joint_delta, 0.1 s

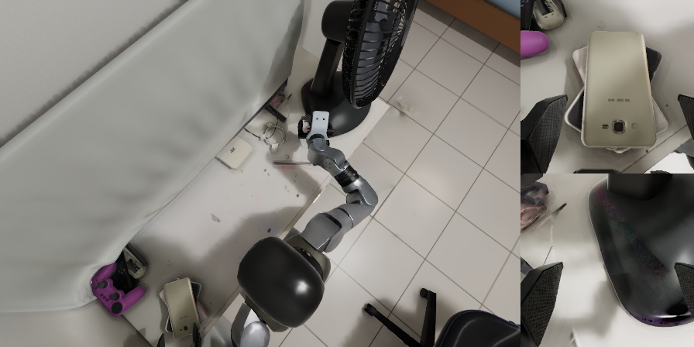R joints 15 -56 -33 -14 88 31 -54, 225 -453 71, 51 -70 -50, -80 -60 1, 80. L joints 60 42 72 -29 -47 25 -71, 113 288 107, 67 -42 -61, -53 -85 1, 82. Camera 86 -10 884, 18 -21 -96, -76 -65 0

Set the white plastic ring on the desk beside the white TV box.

R383501576573408433434501 L500500500500500500500501
